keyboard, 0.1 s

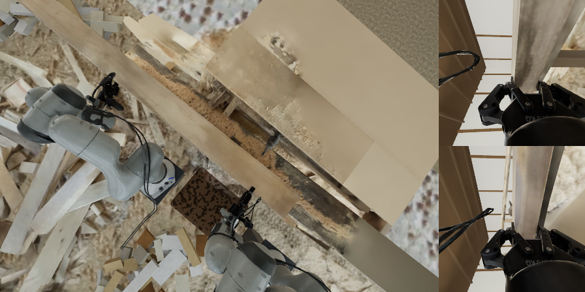R 173 1063 -82, 59 3 81, -2 100 -2, 53. L -619 1068 564, 33 4 94, 0 100 -4, 53. Camera 1094, 0 99 14, 100 0 0

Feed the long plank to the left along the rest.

R> a1 w1 x40 L> a1 w1 x41
